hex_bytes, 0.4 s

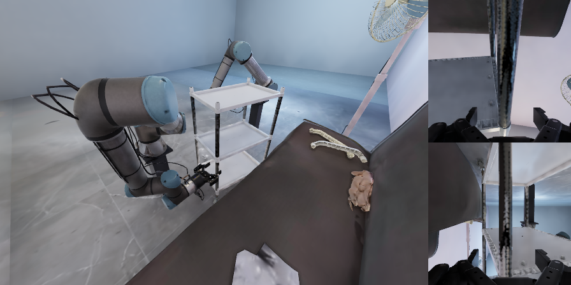R 6 622 605, 71 -2 71, -71 1 71, 86. L 229 339 1087, 50 -58 -64, 78 -1 62, 86. Camera 662, 0 59 81, 100 0 0

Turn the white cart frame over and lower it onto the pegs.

8017FC6258027F98070267FE80062380080080001E
